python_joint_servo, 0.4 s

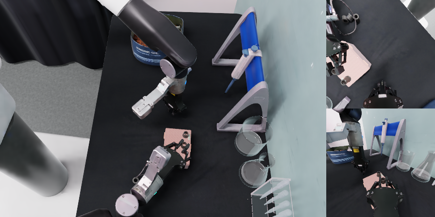R joints 51 24 -87 -55 62 -22 18, 558 34 70, 52 83 -17, 85 -53 0, 15. L joints -91 18 129 -53 -23 -10 -59, 511 173 35, -3 -6 -100, -78 62 -1, 13. Camera 533 -286 888, -6 48 -88, 99 12 0
right.servo_j([0.898, 0.425, -1.513, -0.956, 1.081, -0.393, 0.309])
right.gripper.move(0.015)
left.servo_j([-1.595, 0.306, 2.256, -0.920, -0.398, -0.180, -1.029])
left.gripper.move(0.013)

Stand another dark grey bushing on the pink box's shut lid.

right.gripper.move(0.000)
left.servo_j([-1.546, 0.300, 2.212, -0.889, -0.361, -0.173, -1.042])
left.gripper.move(0.012)
